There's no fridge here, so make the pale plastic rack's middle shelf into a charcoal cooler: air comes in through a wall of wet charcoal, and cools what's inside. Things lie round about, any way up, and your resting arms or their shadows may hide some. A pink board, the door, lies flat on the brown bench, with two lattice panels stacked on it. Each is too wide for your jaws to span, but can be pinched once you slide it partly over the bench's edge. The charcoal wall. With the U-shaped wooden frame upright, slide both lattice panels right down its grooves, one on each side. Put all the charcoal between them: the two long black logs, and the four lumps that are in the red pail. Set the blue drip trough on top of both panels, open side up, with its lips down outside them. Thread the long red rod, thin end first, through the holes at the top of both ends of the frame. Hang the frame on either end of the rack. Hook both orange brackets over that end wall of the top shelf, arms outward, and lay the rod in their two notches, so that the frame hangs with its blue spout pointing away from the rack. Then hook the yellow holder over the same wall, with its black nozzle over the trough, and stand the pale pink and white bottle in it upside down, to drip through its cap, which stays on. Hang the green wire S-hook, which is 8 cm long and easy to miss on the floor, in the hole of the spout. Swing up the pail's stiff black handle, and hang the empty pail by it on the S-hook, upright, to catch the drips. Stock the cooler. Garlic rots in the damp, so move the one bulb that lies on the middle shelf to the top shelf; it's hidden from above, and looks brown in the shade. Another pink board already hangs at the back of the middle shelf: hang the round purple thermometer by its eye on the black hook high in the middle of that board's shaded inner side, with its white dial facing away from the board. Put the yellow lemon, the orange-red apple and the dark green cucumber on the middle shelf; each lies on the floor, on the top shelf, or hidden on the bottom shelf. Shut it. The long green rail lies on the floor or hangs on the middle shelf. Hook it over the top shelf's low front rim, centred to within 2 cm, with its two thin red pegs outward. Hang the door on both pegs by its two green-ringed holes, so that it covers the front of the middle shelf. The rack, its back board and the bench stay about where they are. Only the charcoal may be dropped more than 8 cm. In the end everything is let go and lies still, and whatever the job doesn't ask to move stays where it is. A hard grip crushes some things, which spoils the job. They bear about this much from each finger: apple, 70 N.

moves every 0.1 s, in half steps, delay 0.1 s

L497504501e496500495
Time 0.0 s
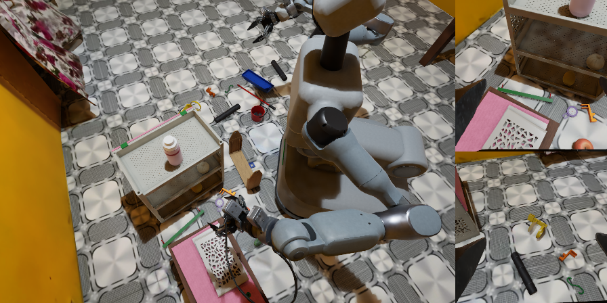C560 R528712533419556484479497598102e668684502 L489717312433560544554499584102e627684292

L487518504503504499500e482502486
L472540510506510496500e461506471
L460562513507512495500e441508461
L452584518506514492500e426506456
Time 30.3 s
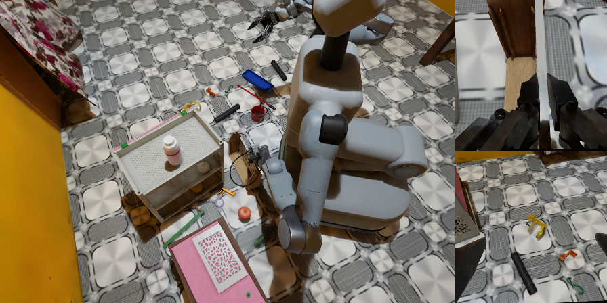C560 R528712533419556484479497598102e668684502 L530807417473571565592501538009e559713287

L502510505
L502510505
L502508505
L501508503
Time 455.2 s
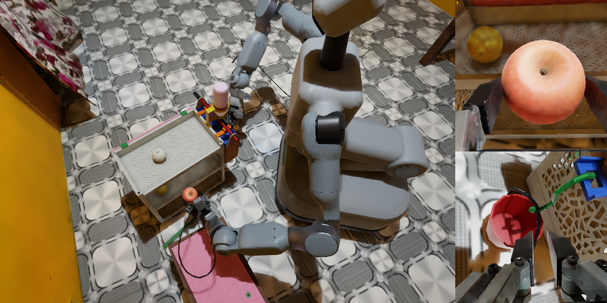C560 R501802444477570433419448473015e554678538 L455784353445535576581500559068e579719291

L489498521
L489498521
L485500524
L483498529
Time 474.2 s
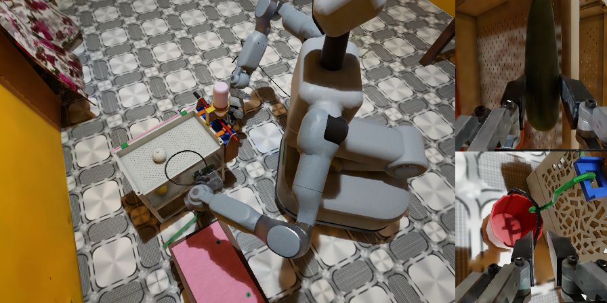C560 R501802444477570433419448473015e554678538 L467786380490573567544564437029e547700283

L488504523e483504507
L489502526e482502509
L490502520
L493504519
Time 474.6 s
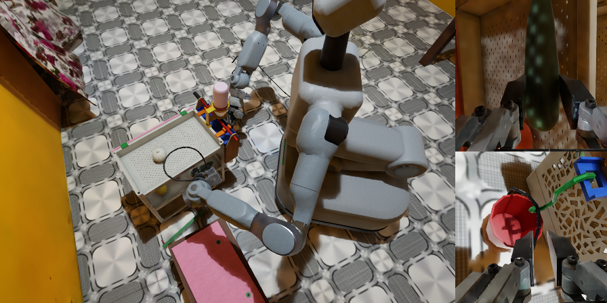C560 R501802444477570433419448473015e554678538 L465786384490573567544564437029e545702285

L494504517
L493502514
L493506510
L495510506
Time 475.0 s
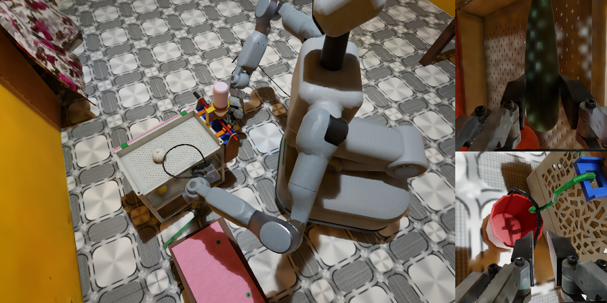C560 R501802444477570433419448473015e554678538 L464787387490573567544564437029e543704287

L497512505e490496502
L496510507e488494501
L496510503
L495508504
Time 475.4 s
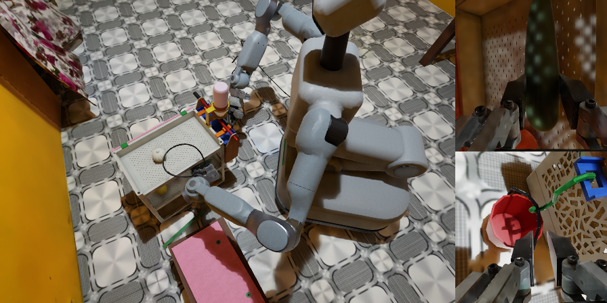C560 R501802444477570433419448473015e554678538 L464789388490573567545564437029e542704288

L497508505
L496508507
L496506503
L497506501
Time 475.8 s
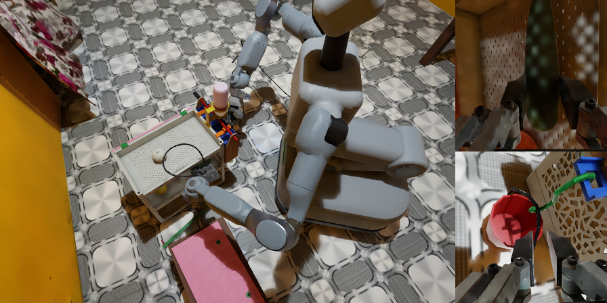C560 R501802444477570433419448473015e554678538 L464790389490573567545564437029e541705289

L497508501e494492499
L499510502e492492498
L499510497
L497510496
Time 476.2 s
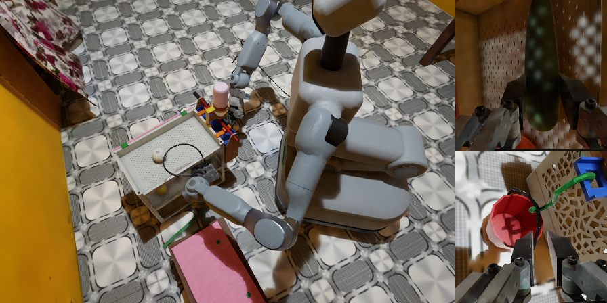C560 R501802444477570433419448473015e554678538 L463792389490573567545564437029e540705289

L498510499
L500508500
L500504500
hold
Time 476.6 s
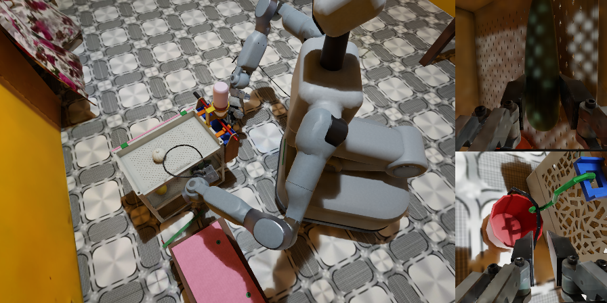C560 R501802444477570433419448473015e554678538 L463793389490573567545564437029e540705289

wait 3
L502502501500500500514
L502500501500500500512
L502500501500500500510
hold
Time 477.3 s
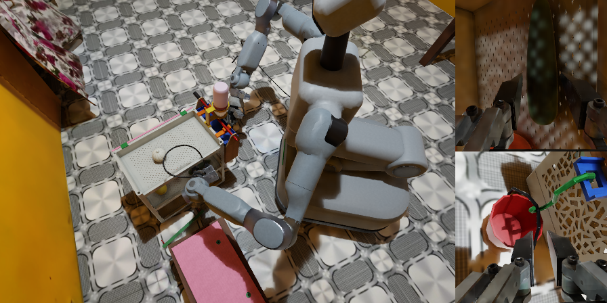C560 R501802444477570433419448473015e554678538 L463793389490573567545564437039e540705289

hold
hold
hold
L504484484
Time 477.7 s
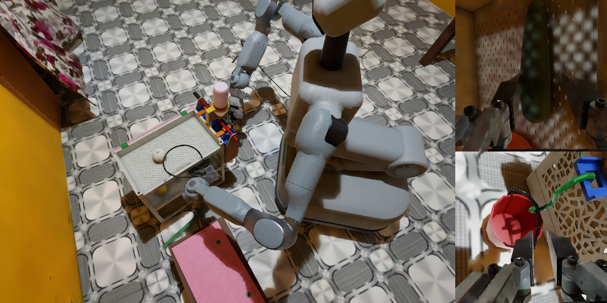C560 R501802444477570433419448473015e554678538 L463793389490573567545564437039e540704288

L505466469
L504456457
L505452460
L506452458
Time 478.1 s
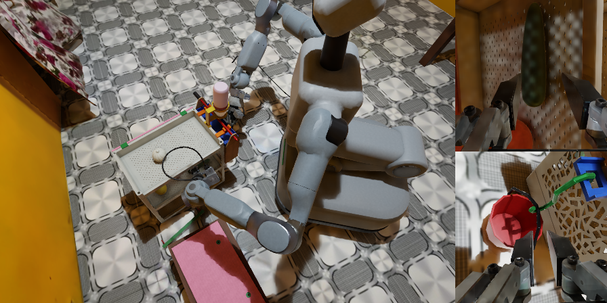C560 R501802444477570433419448473015e554678538 L465784381490573567545564438039e543697283

L504452457
L504452457
L506452458
L504472475
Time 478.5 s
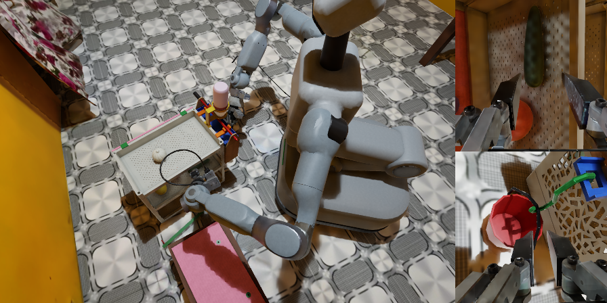C560 R501802444477570433419448473015e554678538 L466776373490573567545564438039e545690280

L500490491
L502498501
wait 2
L493500501503494499500e500500500
L473508495508480493500e497500501
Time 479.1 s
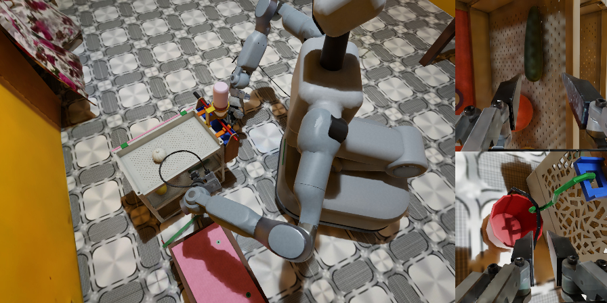C560 R501802444477570433419448473015e554678538 L465775373489573568546564439039e546687278

L446520479513462488500e492500503
L415536455514444485500e489498503
L397552425514430482500e484500505
L389570387507422481500e481500506
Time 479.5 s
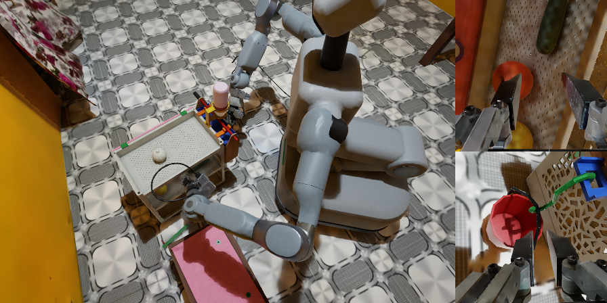C560 R501802444477570433419448473015e554678538 L447782362466567566574563476039e544687279

L391580352500420482500e481498506
L405584326494422486500e480498508
L426578314490426488500e483496507
L451568324489438490500e486496506
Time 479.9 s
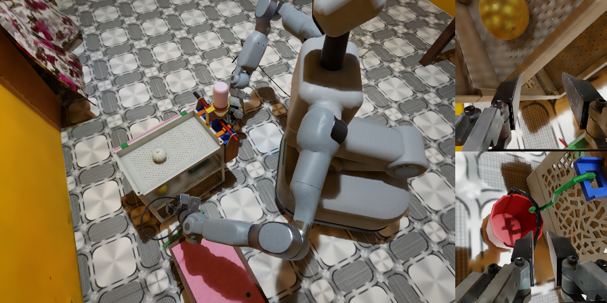C560 R501802444477570433419448473015e554678538 L430796332444572542582555516039e541686280

L472550358488454492500e487498504
L486530410491472495500e492498503
L493510465496490500500e496500503
L496502494
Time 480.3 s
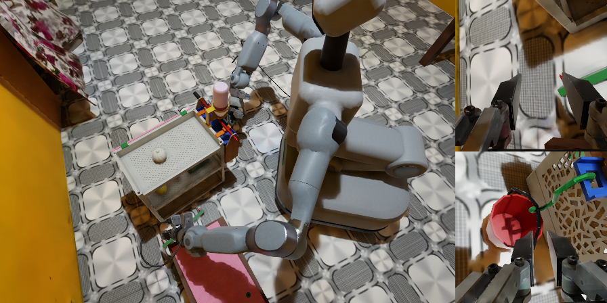C560 R501802444477570433419448473015e554678538 L427803312439576524579554531039e540686281

hold
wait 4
L497498501502498501500e500500500
L493496505506496501500e499502502
L486492513510492503500e496504503
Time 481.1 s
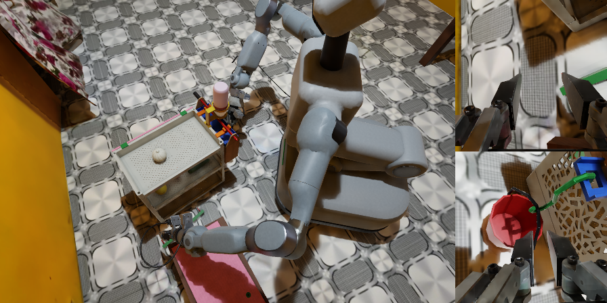C560 R501802444477570433419448473015e554678538 L426803312438575525578553533039e539686281

L477486519513486505500e496506503
L471480526519482507500e495508504
L467476530523478507500e495510504
L466476527526474506500e495510506
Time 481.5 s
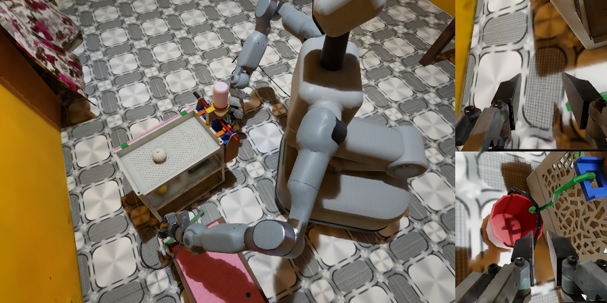C560 R501802444477570433419448473015e554678538 L420799316432569525570551550039e538688282

L463476524528470507500e494512508
L464478518529466508500e494514508
L465482511530464507500e493514510
L470488505532462503500e493516510
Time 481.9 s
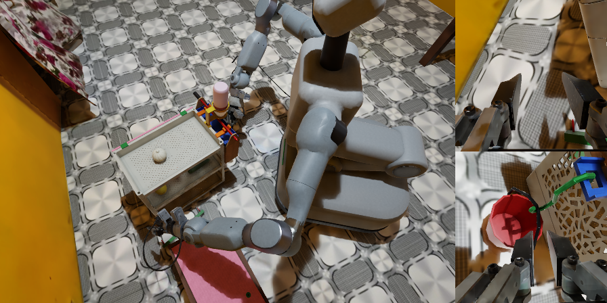C560 R501802444477570433419448473015e554678538 L412795318422560520551541576039e537690284

L476492499533458501500e493516510
L483500494532454498500e493516510
L493512492531454496500e492518512
L503524490531454491500e492518512
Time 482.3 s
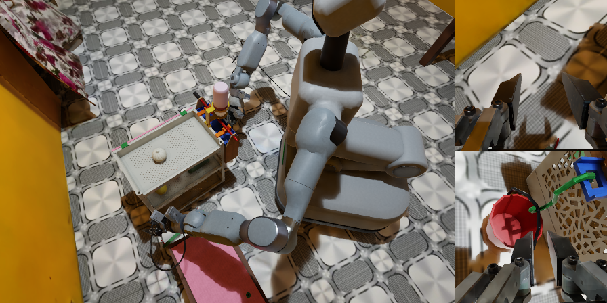C560 R501802444477570433419448473015e554678538 L408795316418557506521520596039e535694286

L515534488529452488500e492518512
L527542491528454485500e492518512
L540552500528456481500e494516512
L548556502526456480500e494516512
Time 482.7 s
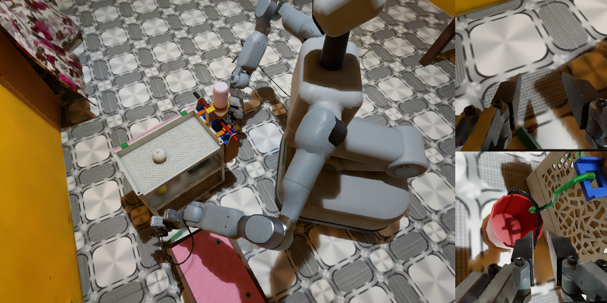C560 R501802444477570433419448473015e554678538 L414804313426567490486499599039e533697288

L556558513525460477500e494516512
L566560520524462474500e495516511
L570556525523464473500e495514511
L570552534520470474500e495514511
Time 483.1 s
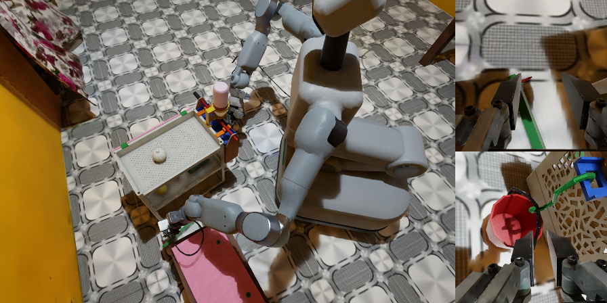C560 R501802444477570433419448473015e554678538 L427816316445582484456487589039e532700291

L570546538517474475500e497514510
L569540540517476475500e497512510
L563534539516480477500e498510508
L553526536512484481500e499508506
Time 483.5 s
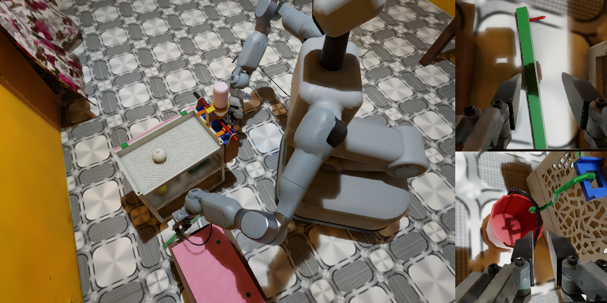C560 R501802444477570433419448473015e554678538 L441825323463592486438487577039e531703293

L544520532510488485500e500506504
L534512526508492488500e501504503
L520506513504496493500e500502500
L509502509e500500500
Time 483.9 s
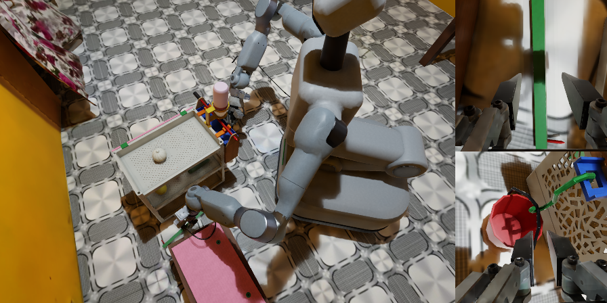C560 R501802444477570433419448473015e554678538 L448827328472595489432489572039e530704294

L504502505
L503502504
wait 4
L497512501502500501491
L494522499502500501491
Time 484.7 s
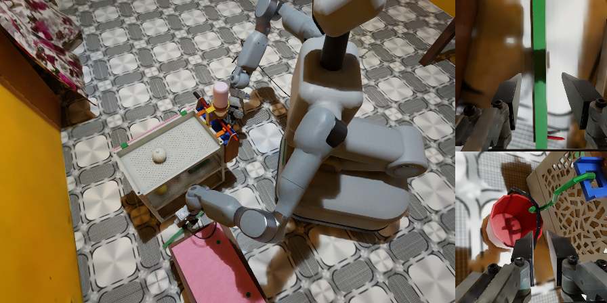C560 R501802444477570433419448473015e554678538 L448828329472595490432488572038e530705294

L496530494498500499493
L496532491
L496524494
L496524491
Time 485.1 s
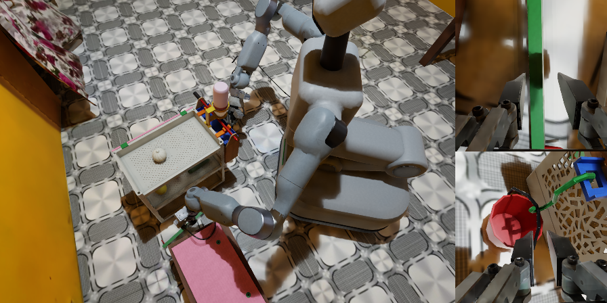C560 R501802444477570433419448473015e554678538 L447833329472595489432488573031e529707297

L496528491
L497532492
L497528489
L496528491
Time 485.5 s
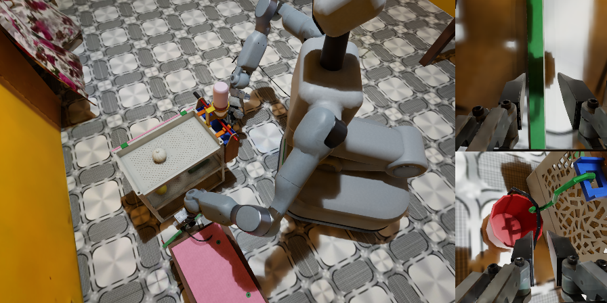C560 R501802444477570433419448473015e554678538 L445839328472595490432488573031e527710301

L496528491
L497520492
L502510492
L503504495
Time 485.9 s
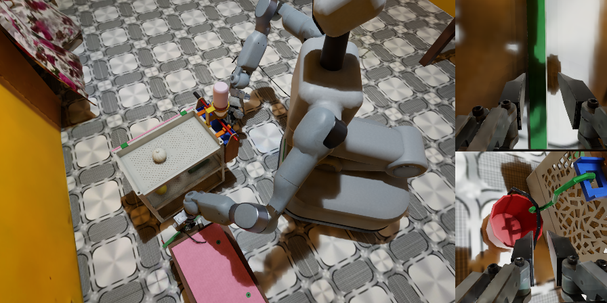C560 R501802444477570433419448473015e554678538 L444842327472595489432488572031e527712303

L502502496500500500469
L502502496500500500469
L502502496500500500480
L503502495500500500484
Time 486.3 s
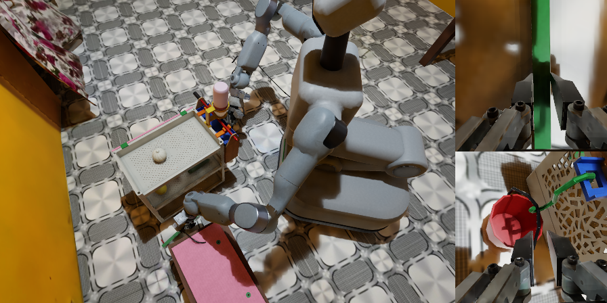C560 R501802444477570433419448473015e554678538 L444842328472595490432488573017e527712302

L503502495498500499484
L505502496498500499484
L505484496
L503466495
L499440497
L493422501
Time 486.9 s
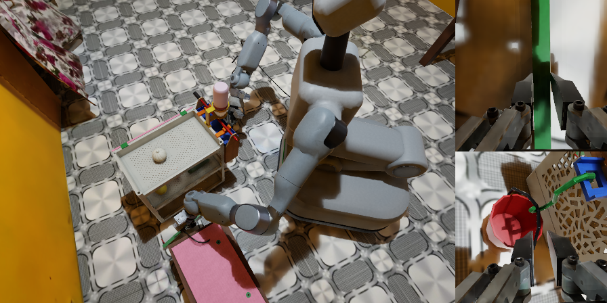C560 R501802444477570433419448473015e554678538 L446836326473596488432490573017e527709300

L490448506
L492480507
L500498504
hold
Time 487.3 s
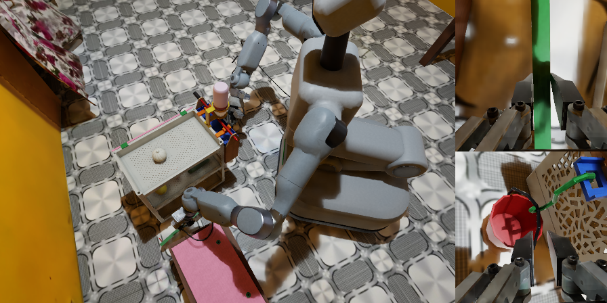C560 R501802444477570433419448473015e554678538 L444830327472595489432489573017e528705296

hold
L488492492499500502490e499496497
L455470477495504511490e494486495
L407436453490508524490e487472491
L364398428484510535490e482458486
L334360408478514543490e480448486
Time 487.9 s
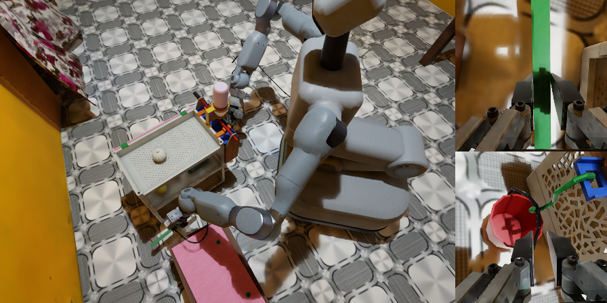C560 R501802444477570433419448473015e554678538 L428819320458589485439484577017e526700295

L314318398472518551490e480436481
L312278388467520555490e484426478
L322242387464522558490e490420475
L400338428478512534490e497452485
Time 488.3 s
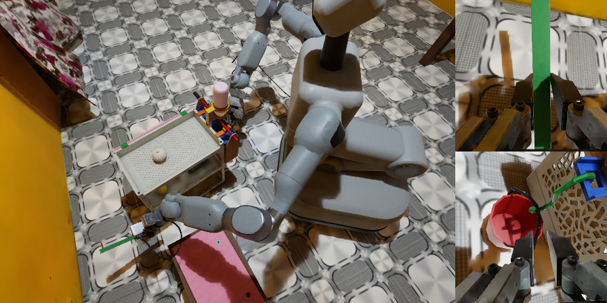C560 R501802444477570433419448473015e554678538 L390776299424561478460483590017e523688291

L415326430476514533490e502450483
L399258421459526544490e509434478
L427306422473512536490e509450482
L455314425471512530490e516452481
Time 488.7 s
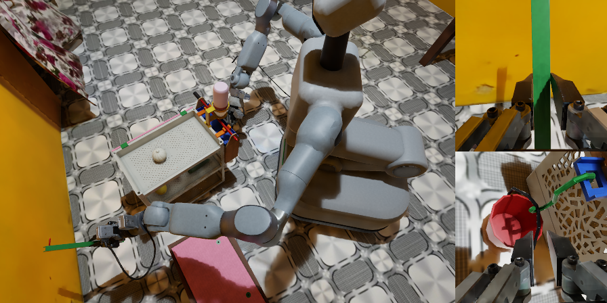C560 R501802444477570433419448473015e554678538 L373736284409535477473493596017e525676287

L460270433454524533490e526440475
L475212395450520542490e541432467
L507248398449518534490e549442469
L529298412450516524490e550454472
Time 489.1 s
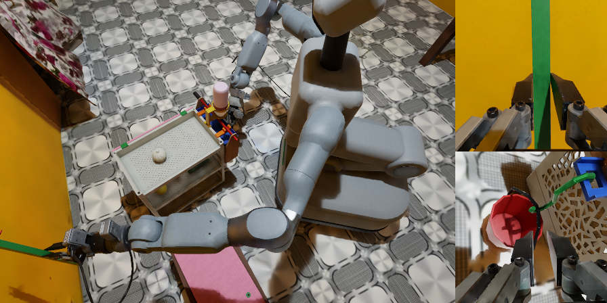C560 R501802444477570433419448473015e554678538 L368689272401506488490524597017e532666282

L545334411452512516490e554466474
L557372410454508510490e555478476
L562408413461506505490e554488478
L563442420466504501490e548496482
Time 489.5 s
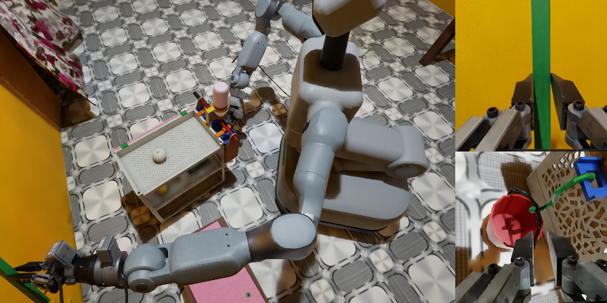C560 R501802444477570433419448473015e554678538 L378662256400496498496555583017e542660277

L558466426471502496490e543502486
L551486436476500494490e535506489
L542494448482500495490e529506492
L533502463488500496490e521506495
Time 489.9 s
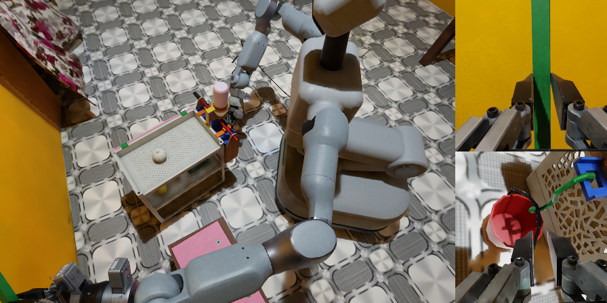C560 R501802444477570433419448473015e554678538 L389659243400500500500571571017e549661274

L520500474495498497490e513504497
L508500488e505502498
L503498495
L502500496
